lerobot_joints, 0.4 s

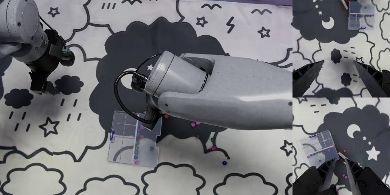R joints -12 -57 -16 -102 94 59 -23, 372 -30 91, 14 10 -98, 89 -46 8, 23. L joints -19 -57 59 -84 -52 10 -44, 434 201 117, -2 -15 -99, -99 13 1, 78. Camera 154 4 865, 29 -1 -96, 0 -100 1
{"right_j1.pos": -12.3, "right_j2.pos": -57.4, "right_j3.pos": -16.4, "right_j4.pos": -101.7, "right_j5.pos": 93.8, "right_j6.pos": 59.3, "right_j7.pos": -22.6, "right_grip.pos": 29, "left_j1.pos": -19.2, "left_j2.pos": -57.2, "left_j3.pos": 58.7, "left_j4.pos": -83.8, "left_j5.pos": -51.8, "left_j6.pos": 10.4, "left_j7.pos": -43.7, "left_grip.pos": 100}

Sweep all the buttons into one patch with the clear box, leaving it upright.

{"right_j1.pos": -8.3, "right_j2.pos": -69.7, "right_j3.pos": -25.2, "right_j4.pos": -97.3, "right_j5.pos": 90.1, "right_j6.pos": 59.5, "right_j7.pos": -13.3, "right_grip.pos": 29, "left_j1.pos": -17.7, "left_j2.pos": -55.5, "left_j3.pos": 59.2, "left_j4.pos": -70.8, "left_j5.pos": -51.2, "left_j6.pos": -0.4, "left_j7.pos": -51.8, "left_grip.pos": 100}
